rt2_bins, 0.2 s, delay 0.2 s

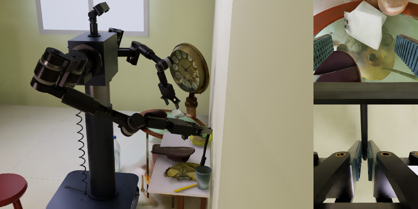R 599 -392 287, 82 49 -31, -52 85 -2, 7. L 397 426 90, 24 41 -88, 79 -60 -7, 82. Camera 525 -1775 909, -10 93 -34, 99 11 0

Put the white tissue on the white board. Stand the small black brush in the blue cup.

0 129 125 124 132 123 128 255 129 130 122 130 128 129 1
